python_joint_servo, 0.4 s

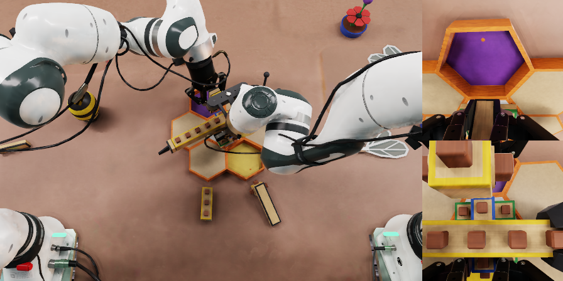R joints 57 19 0 -131 -24 162 51, 310 -30 71, 23 12 -97, 48 -88 0, 32. L joints -32 41 -13 -92 -21 120 -58, 406 27 66, -43 -23 -87, 48 -88 0, 31. Camera -89 19 1042, 36 1 -93, 0 -100 -2
right.servo_j([0.995, 0.334, 0.000, -2.280, -0.419, 2.831, 0.899])
right.gripper.move(0.032)
left.servo_j([-0.551, 0.717, -0.220, -1.612, -0.360, 2.102, -1.008])
left.gripper.move(0.031)

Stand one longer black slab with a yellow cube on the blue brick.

right.gripper.move(0.000)
left.servo_j([-0.550, 0.713, -0.224, -1.617, -0.380, 2.106, -1.004])
left.gripper.move(0.000)
